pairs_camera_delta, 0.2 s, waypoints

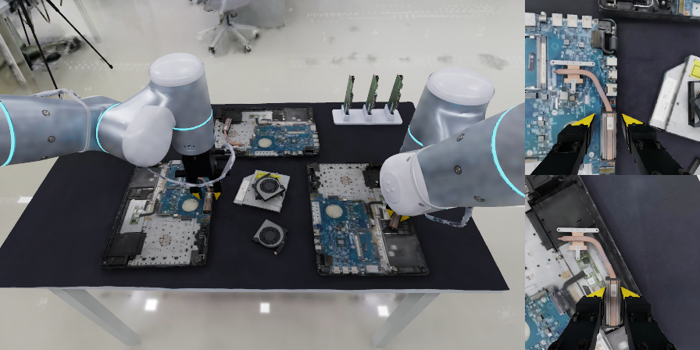R 338 100 778, 4 67 74, 87 34 -35, 19. L -147 53 834, 3 67 74, 100 -3 -1, 36. Camera 679, -3 -67 -74

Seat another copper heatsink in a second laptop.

R: position x=-1 y=-15 z=-15 rotation rx=+0.3 ry=-0.1 rz=+0.1 grip=-19 | L: position x=-1 y=-15 z=-17 rotation rx=+0.1 ry=+0.0 rz=-0.1 grip=+1
